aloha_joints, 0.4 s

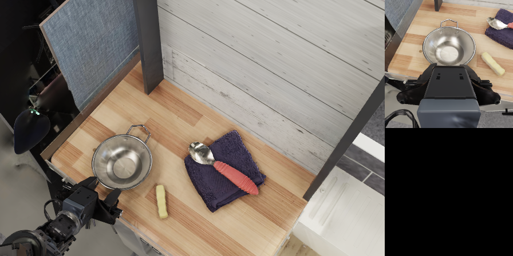R joints 48 1 71 -132 37 164, 205 119 39, 75 15 -64, 19 -98 0, 37. Camera 99 -137 762, 35 26 -90, 60 -80 0
[0.842, 0.024, 1.246, -2.298, 0.652, 2.868, 0.67]

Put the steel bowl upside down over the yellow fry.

[0.832, -0.176, 1.203, -1.958, 0.570, 2.435, 0.00]
